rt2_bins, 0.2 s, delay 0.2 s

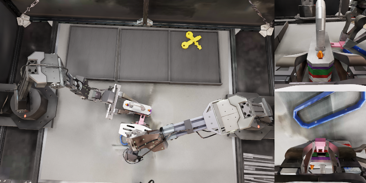R -63 -2 47, 37 -8 -93, 20 98 -1, 21. L 9 29 42, -21 -96 -20, -98 21 1, 38. Camera -164 10 1061, 23 1 -97, 5 -100 0

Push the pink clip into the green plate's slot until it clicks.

0 128 128 128 128 128 128 255 128 128 128 128 128 128 255
